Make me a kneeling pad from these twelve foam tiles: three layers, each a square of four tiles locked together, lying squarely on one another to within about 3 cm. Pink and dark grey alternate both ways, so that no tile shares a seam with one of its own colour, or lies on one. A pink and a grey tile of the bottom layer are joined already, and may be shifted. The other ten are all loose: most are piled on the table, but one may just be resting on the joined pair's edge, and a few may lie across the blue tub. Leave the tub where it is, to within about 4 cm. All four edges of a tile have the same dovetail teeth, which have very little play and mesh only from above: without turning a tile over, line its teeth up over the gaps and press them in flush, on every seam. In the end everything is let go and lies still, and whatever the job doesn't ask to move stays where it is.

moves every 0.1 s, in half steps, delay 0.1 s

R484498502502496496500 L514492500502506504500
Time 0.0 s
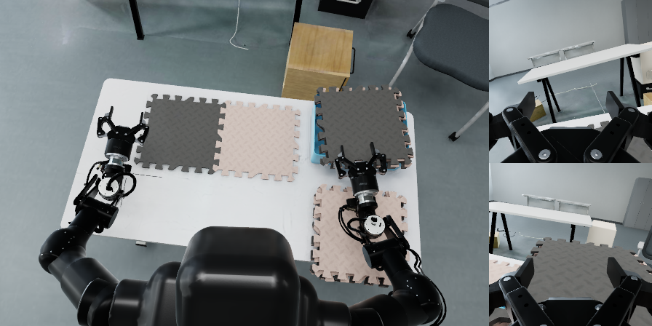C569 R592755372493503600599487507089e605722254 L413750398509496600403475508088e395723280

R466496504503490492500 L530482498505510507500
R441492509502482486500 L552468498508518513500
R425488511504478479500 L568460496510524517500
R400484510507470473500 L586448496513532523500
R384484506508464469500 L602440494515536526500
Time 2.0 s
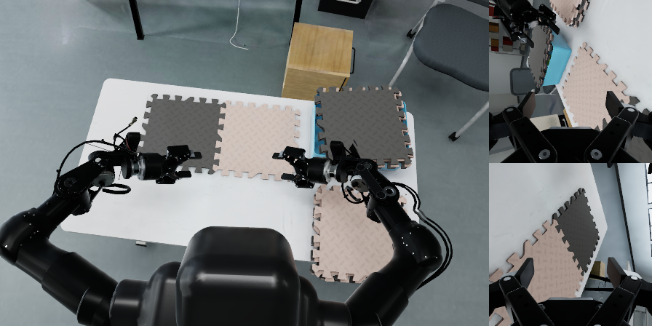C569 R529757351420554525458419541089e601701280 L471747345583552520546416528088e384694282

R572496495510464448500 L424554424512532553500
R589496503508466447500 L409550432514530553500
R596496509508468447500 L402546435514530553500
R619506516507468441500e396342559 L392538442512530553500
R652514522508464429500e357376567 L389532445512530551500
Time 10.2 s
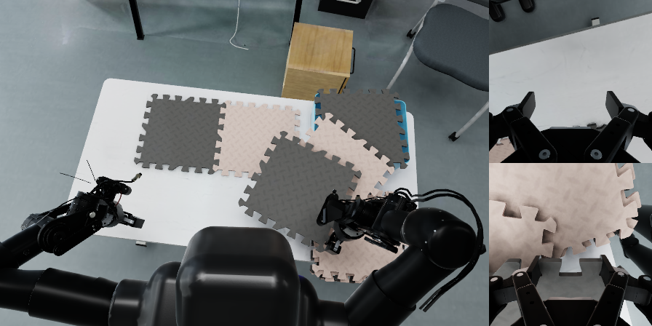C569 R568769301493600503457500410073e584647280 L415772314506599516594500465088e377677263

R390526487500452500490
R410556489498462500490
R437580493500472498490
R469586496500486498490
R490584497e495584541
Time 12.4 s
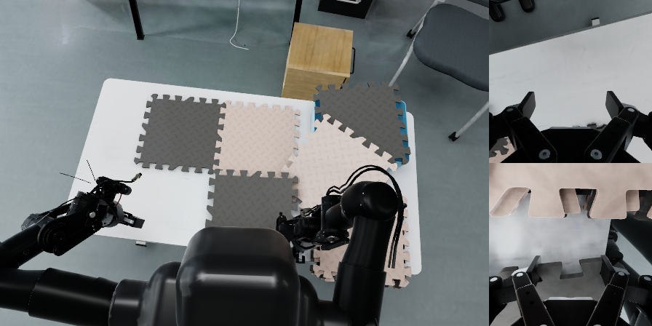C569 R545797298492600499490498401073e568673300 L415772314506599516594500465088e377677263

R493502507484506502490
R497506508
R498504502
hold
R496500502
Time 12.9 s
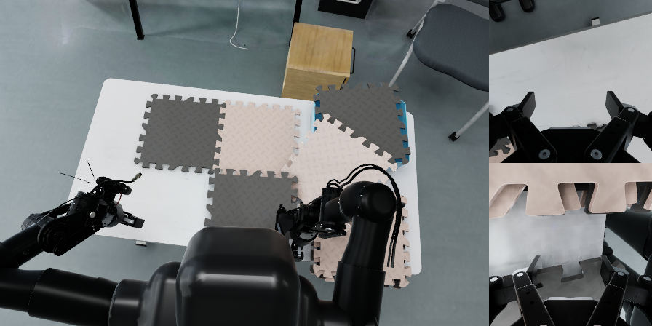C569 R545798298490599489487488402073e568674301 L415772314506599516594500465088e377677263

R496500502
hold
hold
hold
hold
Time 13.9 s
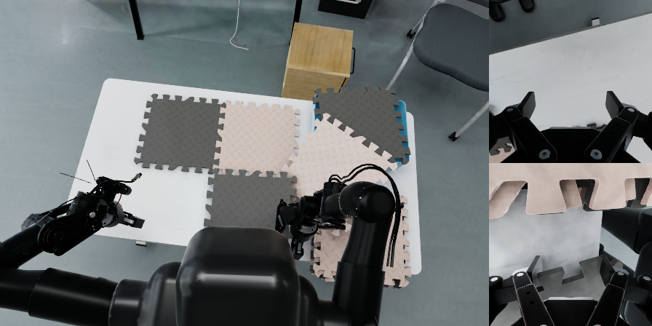C569 R544798298487597479486478404072e568676301 L415772314506599516594500465088e377677263

R504504500
hold
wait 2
R510502503500500500507
R517504506
R513494507
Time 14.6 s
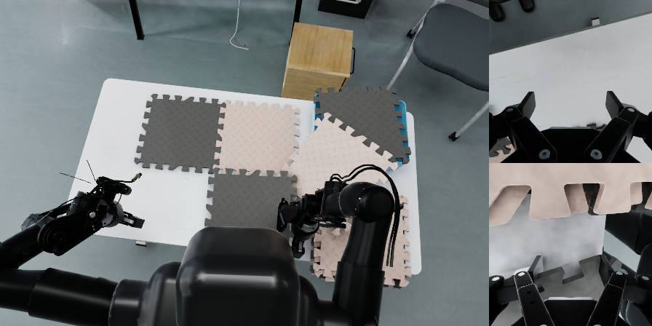C569 R545799299487597479486477404071e568677301 L415772314506599516594500465088e377677263

R506484503
R502488502
R500498502
R496502500
R492504501
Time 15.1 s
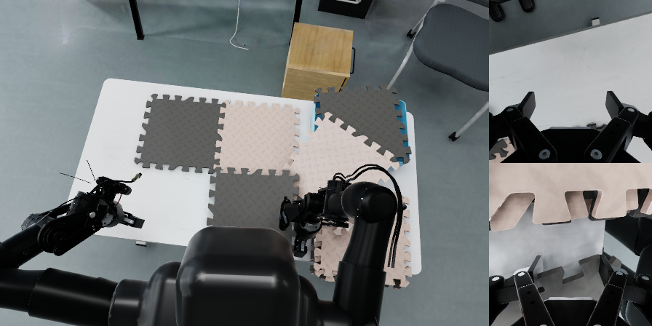C569 R547798299487597478486477404071e569676301 L415772314506599516594500465088e377677263

R498506502
R502506504
R506506503
R510506503
R506506503
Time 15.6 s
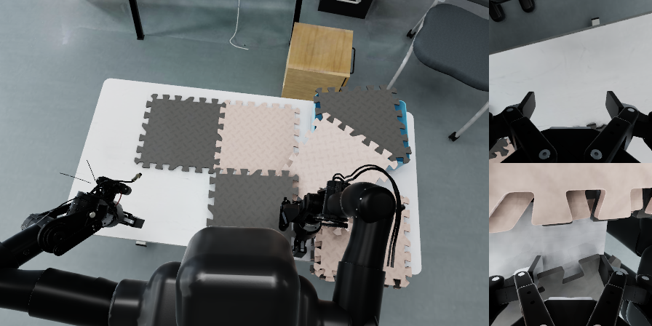C569 R547799299487597478486477404071e569677301 L415772314506599516594500465088e377677263

R502506504
R498518502
R496530502
R496530502
R496530500e506532501
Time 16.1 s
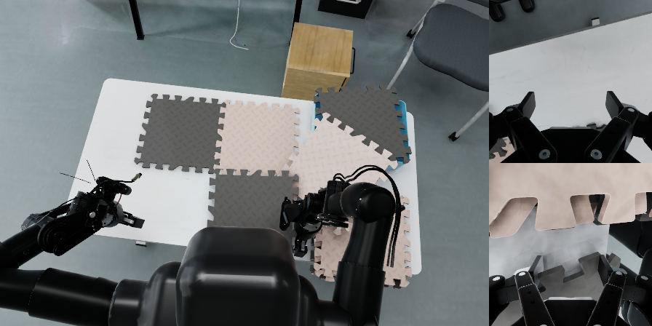C569 R547800299487597478486476404070e569678301 L415772314506599516594500465088e377677263

R496530500500500500517e508532501
R496528502500500500517
R500500500500500500511
R500500500500500500500
R500510518
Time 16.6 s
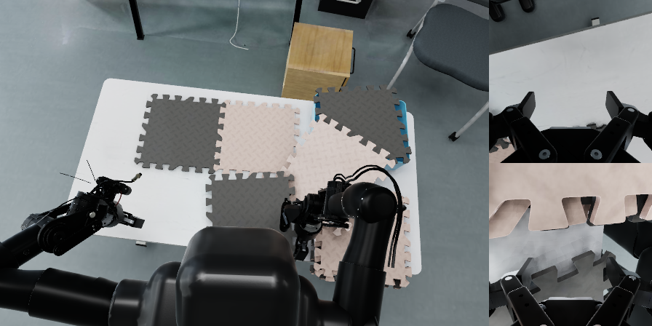C569 R548798299488597478486476404087e569677301 L415772314506599516594500465088e377677263

R499512508
R496500502
R496500502
R496498502
hold
R498484500504502498500 L512502499502506500500
R500468498505504495500 L522504499502512500500
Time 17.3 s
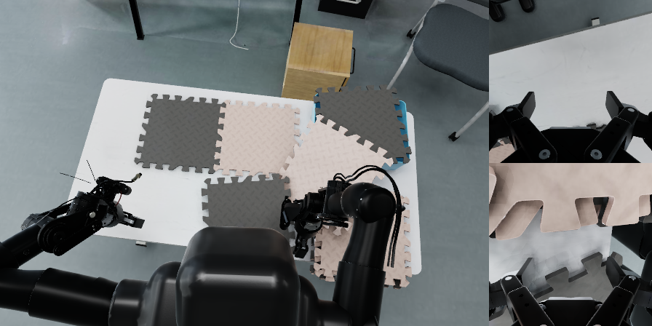C569 R548799300488597479485478404087e570676300 L416773314506598516594500465088e377677264

R502446496509508493500 L542508495504520500500
R504430498515510490500 L552512496504528500500
R521420504522514483500 L570516494504536500500
R537416510528520479500 L580516492506540499500
R548418514530522478500 L590518491506544497500
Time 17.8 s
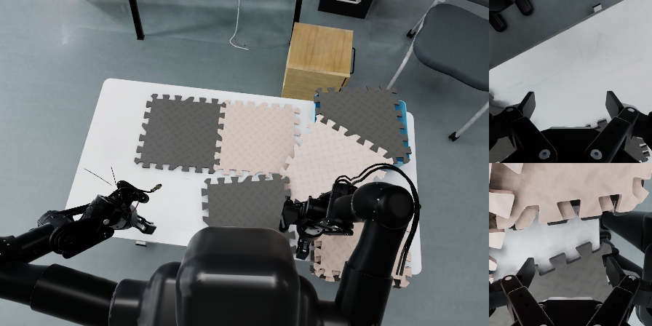C569 R551784300498600494473494404087e571661295 L427775314509598519583503444088e378683269

R552424518529522476500 L592518493508546497500
R567438522529522476500 L596518493508546497500e528536563
R578450525531520476500 L596518491506546497500e536530568
R588466526527522477500 L595512499508548499500
R588478528526520479500e517500492 L592516497508548499500
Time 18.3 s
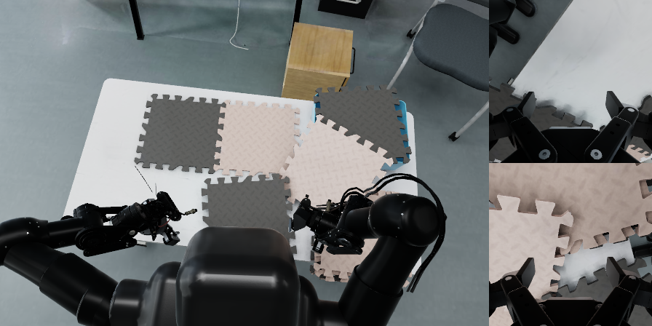C569 R568768307521596520457528414087e573648287 L450781312518596519553507415088e384693283

R580494527522518481500e515512504 L586522496508544497500
R569508518516516486500 L576528495506540499500e556510564
R550524514509508491500 L562532497504534500500e558498562
R535534508503504496500 L555530505506532499500
R523530503e479522523 L541532503506524501500
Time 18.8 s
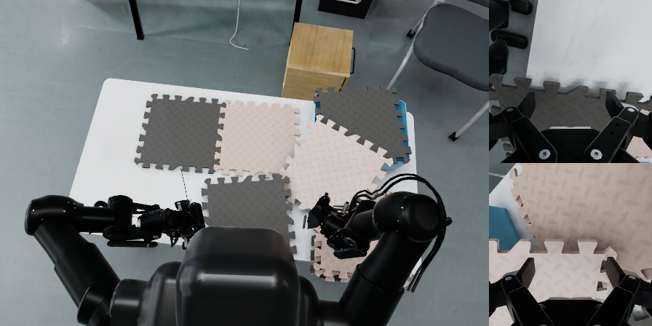C569 R585769313536588532452547426087e575651288 L469788311525595517519512403088e396698297

R514522500e470514520 L534534500504518500500
R506510501 L520528500500510500500e531500522
R502504500 L506524499e522494517
L503510506
Re486498504
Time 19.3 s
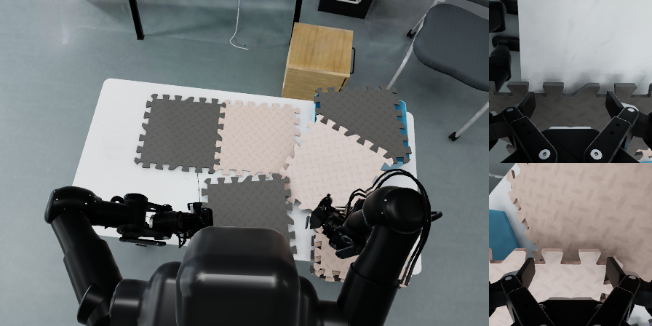C569 R588773314537587532452547426087e572655292 L474795311527595515508514401088e404700303

Re486498502 L500498504
hold
hold
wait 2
R506504499 L498502500502500498500
R508508499 L496506500
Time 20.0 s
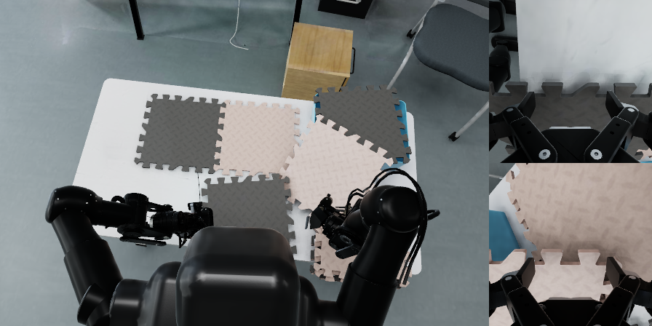C569 R588773314537587532452547426087e571655292 L474795312527595516508514401088e404700303

R508512499 L496512498
R508512501e479510511 L500514500
R508512503e473508511 L502514498
R506510501 L502512498
R504508500 L502510498e509496507
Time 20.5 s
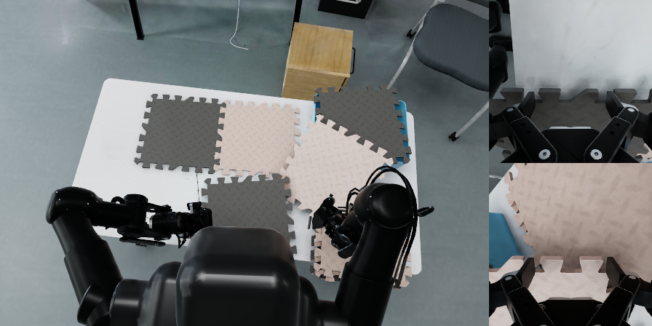C569 R590775314537587532452548426087e568656294 L474798312527595517509515402088e404701303

R502506500 L502506498e509494507
R500502500500502500474e478502505 L502500502500502500471
R500500500500500500474e474500505 L502500502500502498471
R500500502500498498484 L502500500500500498482
R500500500498500500488 L500500500500500500488
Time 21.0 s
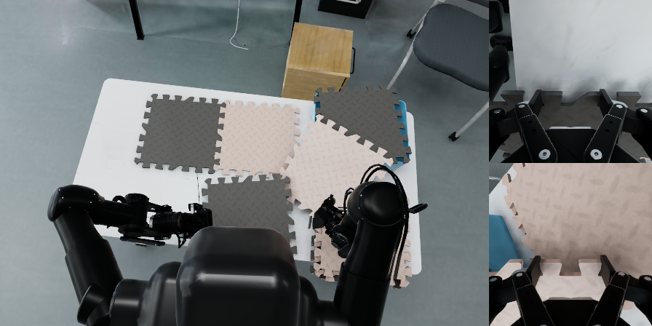C569 R591776314538587532451547427073e566657295 L474799312528595516508514401072e405700304

R500500500500500500489 L500500500502500500488
R500500500500500500489 L500500500500500500488
hold
hold
hold
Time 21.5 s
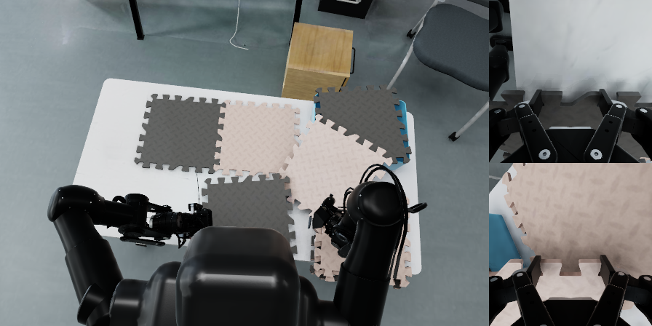C569 R590776314537587531452547426073e565657295 L474799312528595516508514401072e405700304

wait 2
L500486500
L498470500
R500484500 L479464507500502500490
R500470502 L455468511498504500490
R525458511e497460476 L447480514
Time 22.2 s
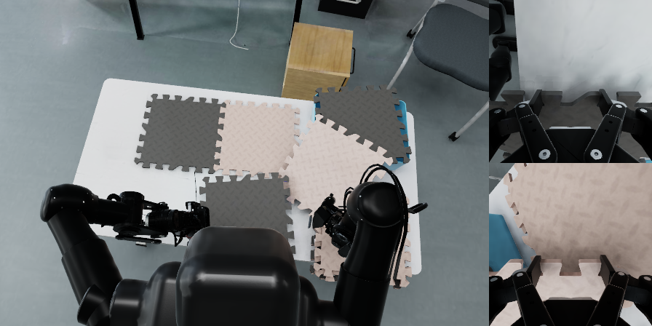C569 R590774314537587531451547426073e565655294 L471794312528595515507513401072e402696303

R551452520e511458471 L451488514498502500490
R576442531502500502490 L464492506
R589436536500502504490 L473494509
R560468497494506521490 L488498503
R524502461490506537490 L496498502
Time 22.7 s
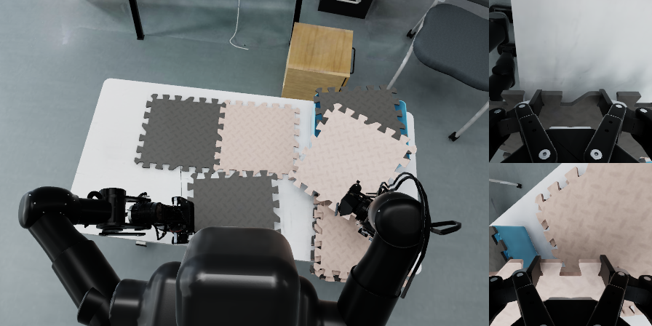C569 R605762318533590529450542425073e571645285 L461791314528595513505512401072e397689299

R507518443487508542490 L515502510496504500490
R506518447487508540490 L528506519494508503490
R504516453490506533490 L550508530492512503490
R507516459491504527490 L565510537488514503490
R504514465491504523490 L565512537490512503490
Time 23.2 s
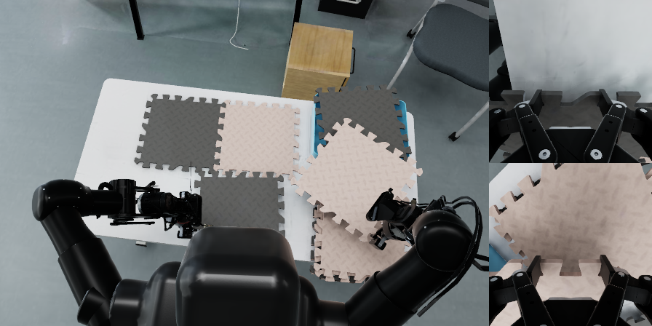C569 R606766305501599516437513424073e587645276 L467793318526597505499506400072e404690304

R505512473492504519490 L556512532492510501490
R502508482495502513490 L536516518494508501490
R502506486497502508490 L517518510
R501504492 L506512501
R504502498 L502504496
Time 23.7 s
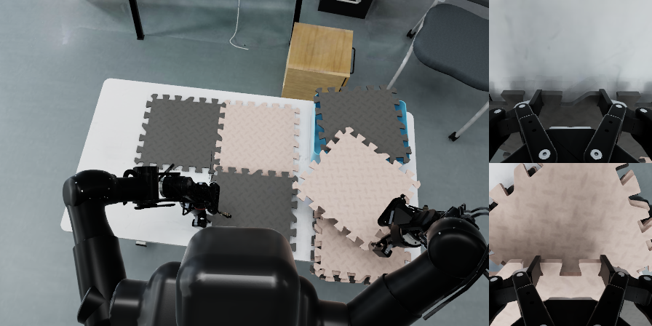C569 R606768300488599511434501425073e593649274 L476797324524597499493501400072e416693310

L502500496
hold
hold
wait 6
L502494502500500502490
L502486502501498506490
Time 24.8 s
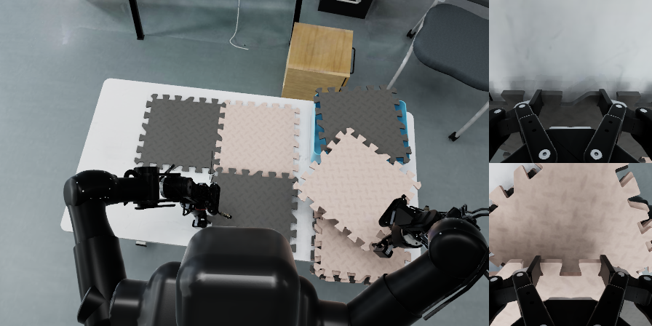C569 R607768300488599511434500425073e593649274 L476797324524597498493500400072e416693311

L504490503
L506498503
hold
hold
hold
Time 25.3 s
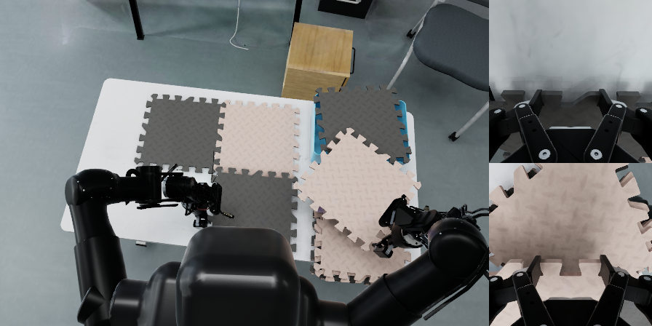C569 R607768300488599511434500425073e593649274 L477796324522598499493500400072e417692311

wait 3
L500502498500500500504
L502502496
L502502496
L502502496
hold
L500502498
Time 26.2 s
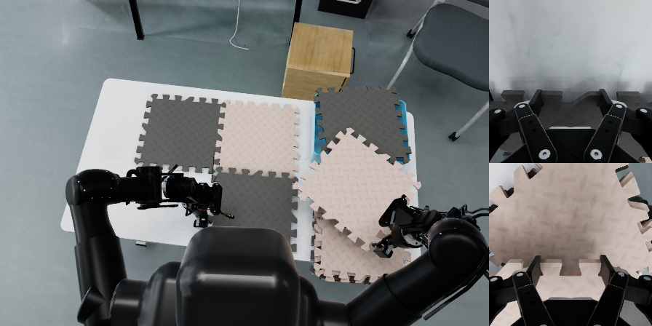C569 R607768300488599511434500425073e593649274 L477796324522598499493501400072e417693311

L504504498
L506506497
L502508498
L496508500
L492506503
L488506501
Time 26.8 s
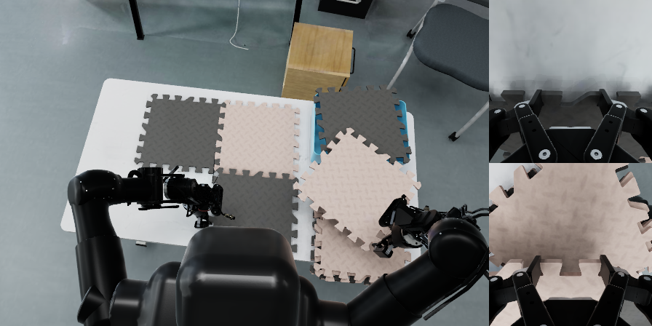C569 R607768300488599511434500425073e593649274 L477798323522598499493501400072e418694311

L492508501
L498508502
L500512502
L502514500
L500510498
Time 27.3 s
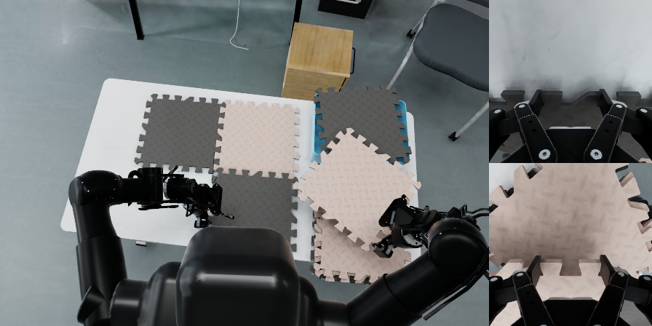C569 R607768300488599511434500425073e593649274 L477800324522597499493500400072e418695311

L498506500
L498502500500500500514
L498500500500500500513
L498506498500502500508
L498512500
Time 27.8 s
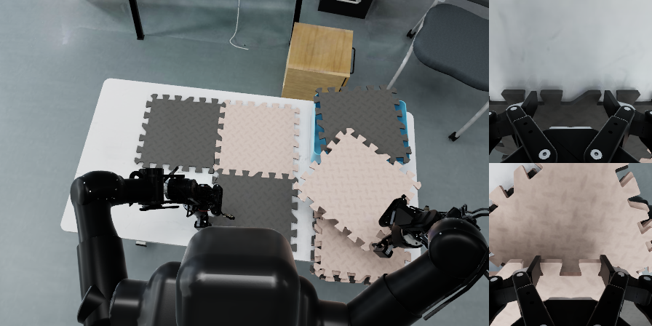C569 R607768300488599511434500425073e593649274 L477801324522597499493501400084e419696311

L498510498
hold
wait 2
L500502500
L500504500
L498504500
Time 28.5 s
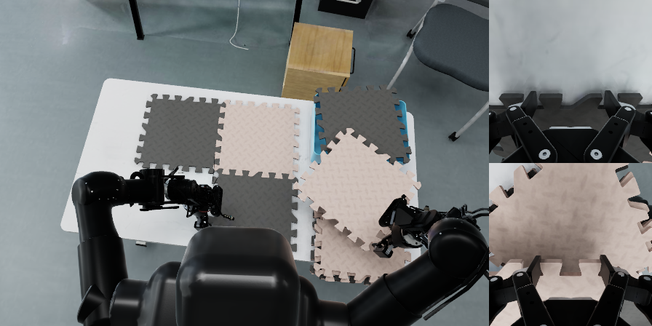C569 R607768300488599511434500425073e593649274 L477802324522597499493501400084e419697311

hold
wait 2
L500502500
L500504500
L500504500
hold
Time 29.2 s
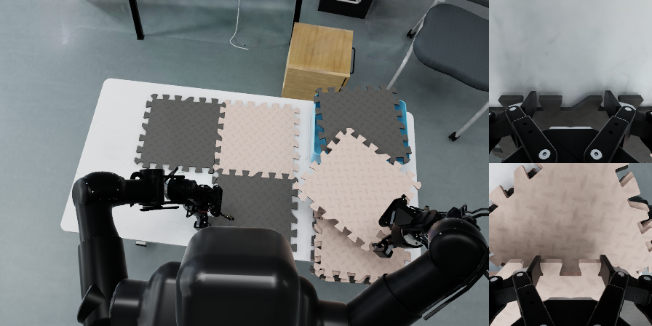C569 R607768300488599511434500425073e593649274 L477803324522597499493500400085e419697311

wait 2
L500504498
L500508498
L500506498
L500506498
L500506498
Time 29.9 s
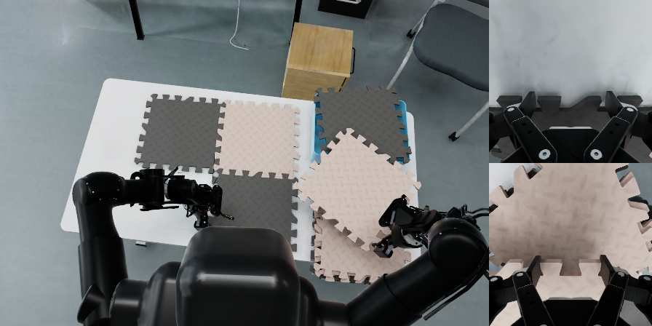C569 R607768300488599511434500425073e593649274 L477803324523597499493500400087e419697311

L500506498
L500506496
L500504496
L500504496500500500507
L500506498
L500506498
L500504496
L500504496
L500504496
L500504496
R494484499 L500490496
R490470499500498500490 L500474496
R460478499500494500490 L500444498500498500500
R431492496500492500490 L500424502500496500514
R398506492500488500490 L495430493500480502500
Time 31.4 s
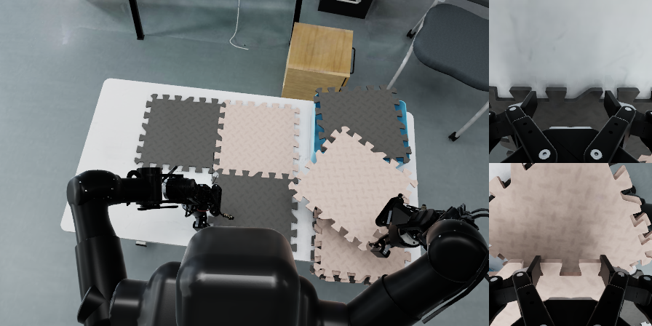C569 R601765299488599511436501423073e590645273 L476796323522598498494499400085e417693311

R384514490500486500490 L488442481499464506500
R373518485498484500490 L484460470495458507500
R371520485498484500490 L484472468495456505500e476492489
R371526483498484500490 L480478464495456507500e485482494
R375530483498484500490 L478476470499458508500
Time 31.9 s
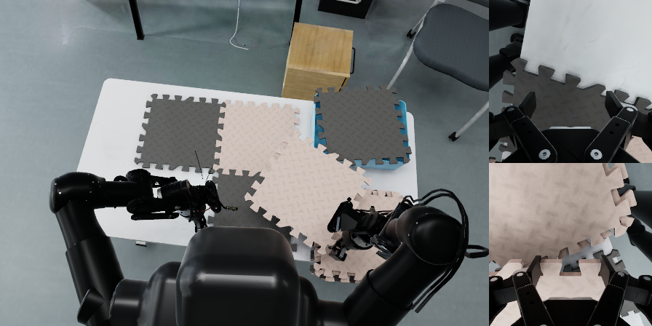C569 R570769298486598511445502416073e578644280 L473785316516599501530496405087e410689308

R379542480496482500490 L482476470499458506500
R381550480496482498490 L482476470497458506500e506460503
R389556479496484498490 L483476472497456506500e527428511
R397558482498484500490 L481474474499458508500
R412554486498488500490e460568539 L481472474499460508500
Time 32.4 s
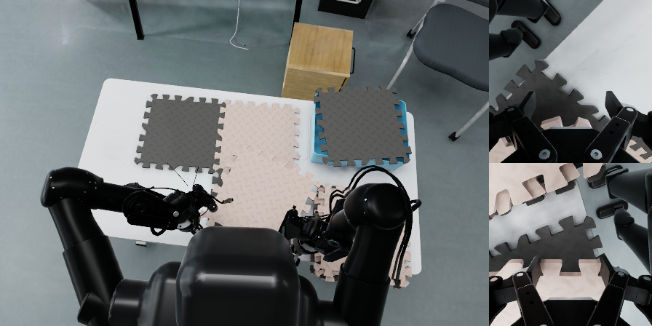C569 R539780296485598509456501410073e563655294 L468780307509600502568495426087e411679308

R422548487498490498490e476566531 L481474472497458508500e550422500
R436536489498492500490 L483476474499460508500e544436497
R448530490498492500490 L485478478499464508500
R467522496e501540512 L485502480499472506500
R475516495e519538510 L488526483498476504500e533500510
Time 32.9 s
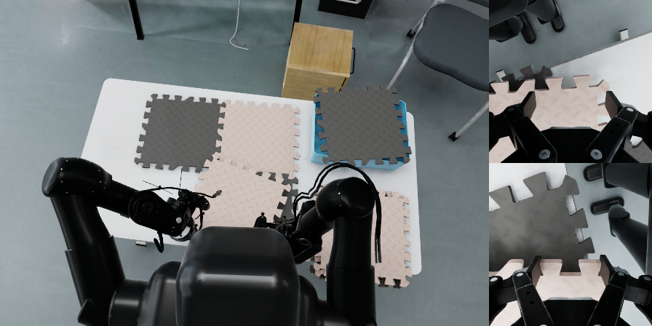C569 R523790294485599507464501407073e555668300 L464775300502600501590499457087e421665308

R487508495 L492542483497486504500e544510515
R498502498 L498546496
L500538498
Re531516502 L497528494e535504506
Re529516503 L500514498e531492502
